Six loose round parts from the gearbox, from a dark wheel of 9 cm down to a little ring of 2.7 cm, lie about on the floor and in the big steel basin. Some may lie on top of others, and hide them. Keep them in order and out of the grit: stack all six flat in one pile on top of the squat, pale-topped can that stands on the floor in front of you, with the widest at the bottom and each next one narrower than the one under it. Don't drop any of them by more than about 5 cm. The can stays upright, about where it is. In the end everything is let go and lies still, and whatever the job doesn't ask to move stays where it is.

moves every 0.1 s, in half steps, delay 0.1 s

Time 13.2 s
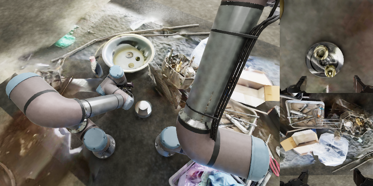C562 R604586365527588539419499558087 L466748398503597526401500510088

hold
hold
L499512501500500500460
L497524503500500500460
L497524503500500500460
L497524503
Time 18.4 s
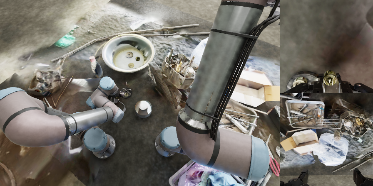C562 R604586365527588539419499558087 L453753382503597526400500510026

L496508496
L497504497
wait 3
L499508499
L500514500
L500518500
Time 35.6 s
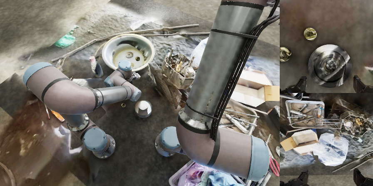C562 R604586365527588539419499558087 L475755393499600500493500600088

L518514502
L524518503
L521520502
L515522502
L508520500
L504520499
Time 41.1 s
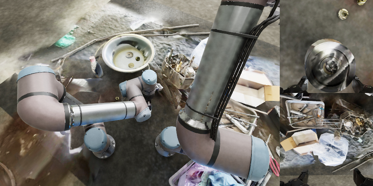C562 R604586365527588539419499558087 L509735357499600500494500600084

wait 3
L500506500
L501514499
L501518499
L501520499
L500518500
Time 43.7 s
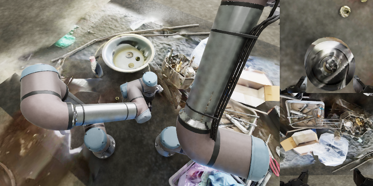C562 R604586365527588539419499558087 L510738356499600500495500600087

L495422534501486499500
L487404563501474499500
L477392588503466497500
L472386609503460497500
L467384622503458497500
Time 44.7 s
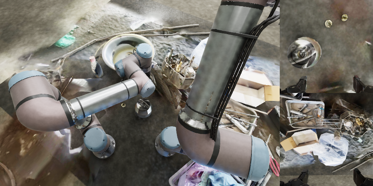C562 R604586365527588539419499558087 L504710381501600502464499593087

L459392642503454497500
L462404628501460499500
L466414614501464499500
L476438581501474499500
L483460553501484499500
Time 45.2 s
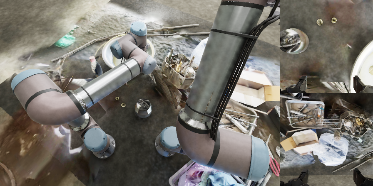C562 R604586365527588539419499558087 L498695401501600503445499583087

L491476529501490499500
L495488515
L498492507
L498496504
L500496503
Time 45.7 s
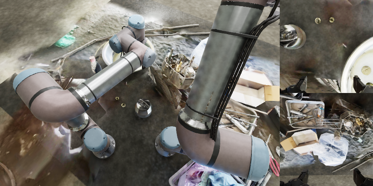C562 R604586365527588539419499558087 L497692406502600503440498580087

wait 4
L502502514500496500500
L506516548500486500500
L511536598501470499500
L512566659503450497500
L505602717504432496500
L502588684503442497500
L485620719504432499500
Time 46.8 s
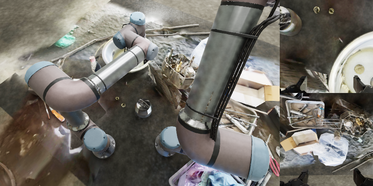C562 R604586365527588539419499558087 L498698423502600504426498568087

L462652744506424497500
L465630699504438499500
L439664722504428496500
L449626662503446497500
L426656680504438496500
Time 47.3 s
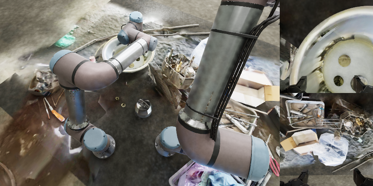C562 R604586365527588539419499558087 L494718455501600507407498538087

L406680688504432496500
L417650650503446497500
L406660647503444497500
L409650626503450497500
L421626601503458497500
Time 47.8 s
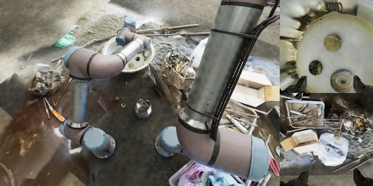C562 R604586365527588539419499558087 L482741480500600509400499508088

L441592569503470500500
L462558542503482500500
L480530523500492500500
L491516511
L497508506
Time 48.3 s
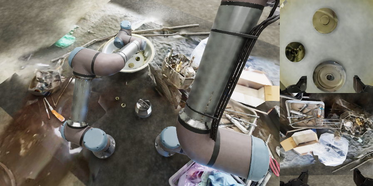C562 R604586365527588539419499558087 L474754490499600510400500493088

L499504501
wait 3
L503512500
L504520502
L504524502
L504524502
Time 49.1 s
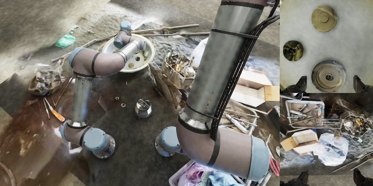C562 R604586365527588539419499558087 L474755490499600509400500493088

L504522502
L503522500
L501518499
L501516499
L501510499500500500479
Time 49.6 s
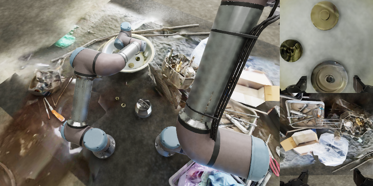C562 R604586365527588539419499558087 L474758491499600510400500493088

L501508499500500500479
L501506499500500500479
L501504499
L501504499500500500491
hold
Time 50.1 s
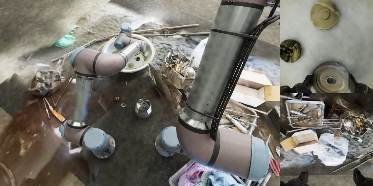C562 R604586365527588539419499558087 L474759491499600510400500493071

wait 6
L500488497
L500474497
L504450483500504500490
L507428469500508500490
L513404445503512500490
L518396422500516500490
L521390400500520500490
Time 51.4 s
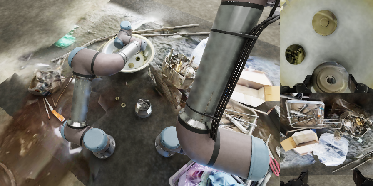C562 R604586365527588539419499558087 L475752488500600510400500495071

L523388388500522500490
L526390380500524500490
L526392374501524499490
L526394371501524499490
L526396368501524499490
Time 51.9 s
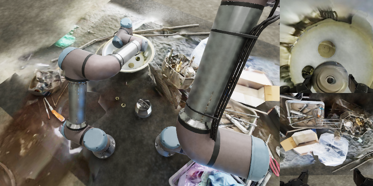C562 R604586365527588539419499558087 L478737471501600510400500507071

L524408381500520500490
L521418395500518500490
L515442424500512500490
L510460451500508500490
L504476472
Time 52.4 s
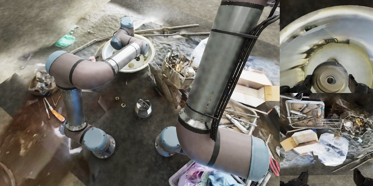C562 R604586365527588539419499558087 L482724455502600510401500516071

L502486485
L500490492
L499494496
L500494497
L499494499
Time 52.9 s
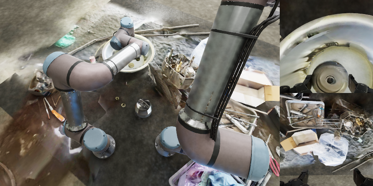C562 R604586365527588539419499558087 L482723452502600510402500518071

L500494500
L500494500
L500494500
L500494500
L500494500
L500494500
L500494500
L500496500
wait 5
L512500486500502500490
L538494450500510500490
L575490392500520500490
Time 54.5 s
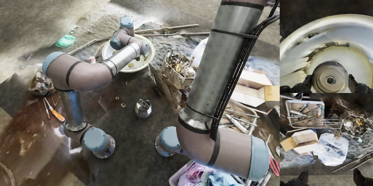C562 R604586365527588539419499558087 L482722452502599510402500518071

L611486324500532500490
L633486256500544500490
L608490292500538500490
L599498252500544500490
L582512221500550500490
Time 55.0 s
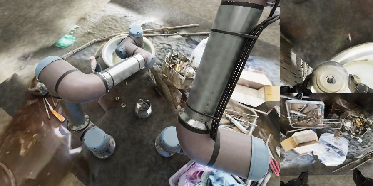C562 R604586365527588539419499558087 L498719427504599509406500534071

L558514272500540500490
L540526246501546501490
L517540239501548501490
L505536294501540501490
L489548291500542500490
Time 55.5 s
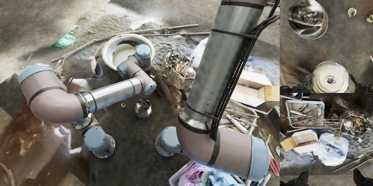C562 R604586365527588539419499558087 L507722389506599508416500555071

L474556308500540500490
L466558326500538500490
L467550362500530500490
L473536408500522500490
L481524447500512500490
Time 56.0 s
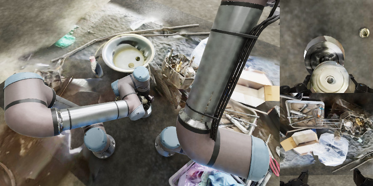C562 R604586365527588539419499558087 L504729361508599507429500570071

L489514473500506500490
L494508487
L497504494
L500502497
L499502499
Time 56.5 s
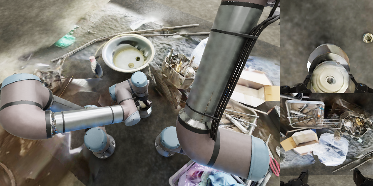C562 R604586365527588539419499558087 L503731357508599507432500573071

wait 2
L497508500
L497514500
L497518500
L499520501
L500520500
L500518500
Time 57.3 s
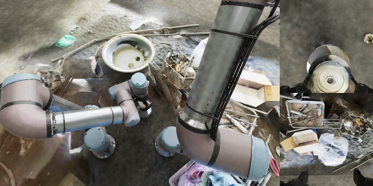C562 R604586365527588539419499558087 L502733356508599507432500573071

L500512500499500501517
L500508500499500501517
L500506500500500500517
L500504500500500500517
L499502501500500500513
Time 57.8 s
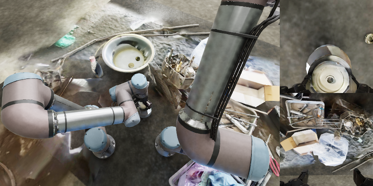C562 R604586365527588539419499558087 L502734356508599507432500573081

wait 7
L500486500
L501472499
L498446518500496500500
L495424537500490500500
L487406569499484501484
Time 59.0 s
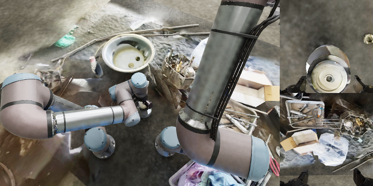C562 R604586365527588539419499558087 L502732357507600507432500573088

L481392595499478501484
L474384618497476503484
L471382632497472503490
L475408604499478501495
L475408609499478501500
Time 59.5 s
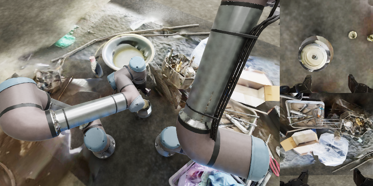C562 R604586365527588539419499558087 L499717371505600506424500565072

L475408612499478501500
L472400625499476501500
L469394636497474503500
L467390643496472501500
L473416611497478500500
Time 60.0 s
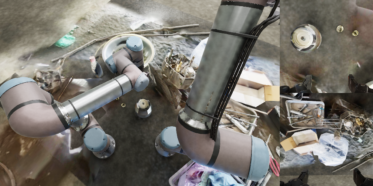C562 R604586365527588539419499558087 L495702388504600506417500555072

L473416613497478500500
L473414616499478501500
L471406629497476503500
L471408623497476503500
L474416615499478501500
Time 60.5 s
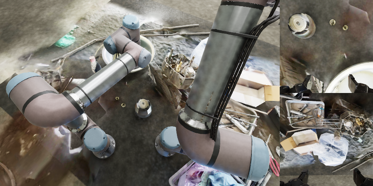C562 R604586365527588539419499558087 L491689407502600504411500545072

L480438583499484501500
L487460555500490500500
L493478531500494500500
L498488515
L498494507
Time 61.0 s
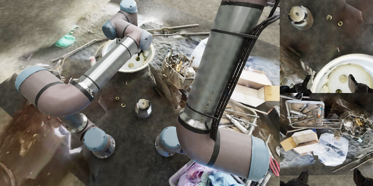C562 R604586365527588539419499558087 L488680418501600504407500538072

L500496503
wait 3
L503514516500498500500
L508562557499492501500
L511632611497482500500
L504712666496472501500
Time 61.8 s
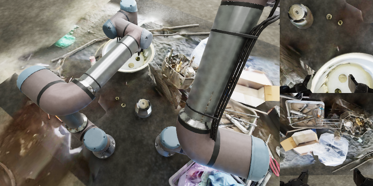C562 R604586365527588539419499558087 L488682421501600503407500536072

L500688643497476500500
L483744663496470501500
L483686618497478500500
L464738630496472501500
L467684595497480500500
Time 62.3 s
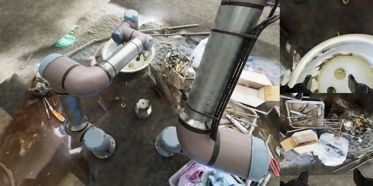C562 R604586365527588539419499558087 L488712443501600502403500523072

L451722601497476500500
L443730592497476500500
L453684570497480500500
L456654553499484501500
L472600531499490501500
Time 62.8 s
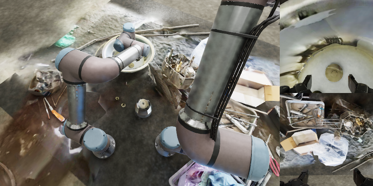C562 R604586365527588539419499558087 L481743458500600500401500511072

L481562517499494501500
L488534508
L493518504
L496510501
L499504501
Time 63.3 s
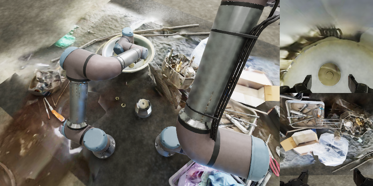C562 R604586365527588539419499558087 L479752461500600500400500508072

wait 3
L500510497
L500520494
L500524494
L500526494
L500524494
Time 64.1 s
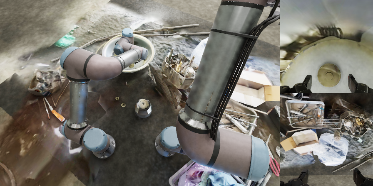C562 R604586365527588539419499558087 L478754461500600500400500508072

L500520497
L500520497
L500520497
L500516497
L500514497
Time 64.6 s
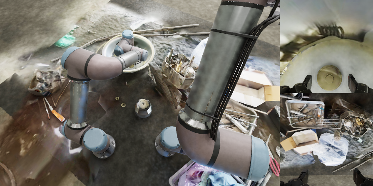C562 R604586365527588539419499558087 L479757461500600500400500508072

L500510497500500500474
L500508497500500500474
L500506497500500500474
L500504497
L500504497500500500487
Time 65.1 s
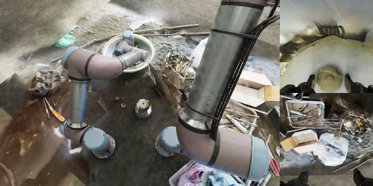C562 R604586365527588539419499558087 L479758461500600500400500508056

L500502497500500500494
L500502497500500500494
L500502497500500500494
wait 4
L500488497
L500474497
L500446497
L500420500
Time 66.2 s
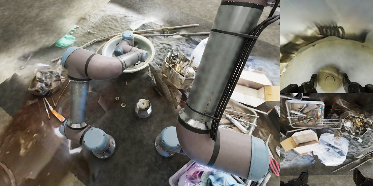C562 R604586365527588539419499558087 L478758460500600500400500508052

L501386501
L501364501
L501346501
L500336500
L500332500
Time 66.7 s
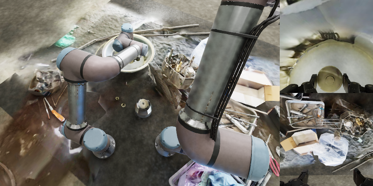C562 R604586365527588539419499558087 L478742460500600500400500508052

L500330500
L500346500
L500362500
L499400499
L499434499
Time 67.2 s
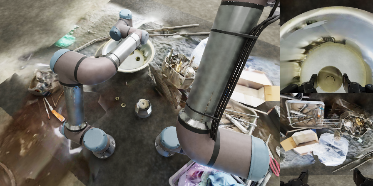C562 R604586365527588539419499558087 L479719461500600500400500508052

L499460499
L500478500
L500486500
L500490500
L500492500
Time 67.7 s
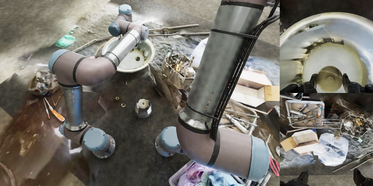C562 R604586365527588539419499558087 L479713461500600500400500508052

L500492500
L500494500
L500496500
hold
hold
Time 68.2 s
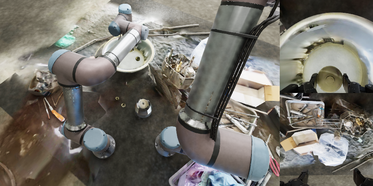C562 R604586365527588539419499558087 L479712461500600500400500508052

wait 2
L509500489500502500490
L535498461499508501490
L570494413499518501490
L608494357499530501490
L635496297500540500490
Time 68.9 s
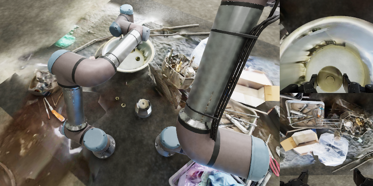C562 R604586365527588539419499558087 L482712456500600500401500511052

L609498326500534500490
L611506286500542500490
L605516249500548500490
L580516293500540500490
L570528256500546500490
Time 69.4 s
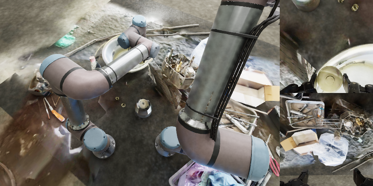C562 R604586365527588539419499558087 L500711427500600500405500531052

L550542233500550500490
L532536285500540500490
L515550266500546500490
L493562266500548500490
L477574262500550500490
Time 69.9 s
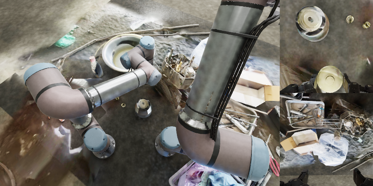C562 R604586365527588539419499558087 L508716391500600500415500552052

L462580279500548500490
L456576314500542500490
L460562363499532501490
L472544412499522501490
L481526450499512501490
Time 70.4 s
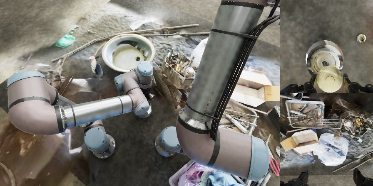C562 R604586365527588539419499558087 L504726361500600500429500570052

L490516474500506500490
L494508487
L497506494
L497504497
hold
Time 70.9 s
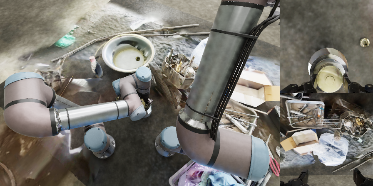C562 R604586365527588539419499558087 L502728356500600500432500573052

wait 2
L500510500
L500516500
L500520500
L500522500
L500520500
L500518500
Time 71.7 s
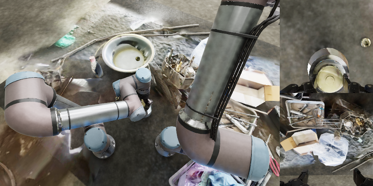C562 R604586365527588539419499558087 L502730356500600500432500573052

L500512500499500501515
L500508500499500501515
L500506500499500501515
L500504500500500500515
L500502500500500500510
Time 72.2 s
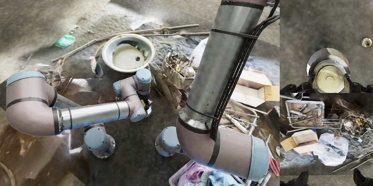C562 R604586365527588539419499558087 L502732356500600500432500573062

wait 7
L500486500
L500472500
L499448517500490500500
L498426537500480500500
L496406571500466500494
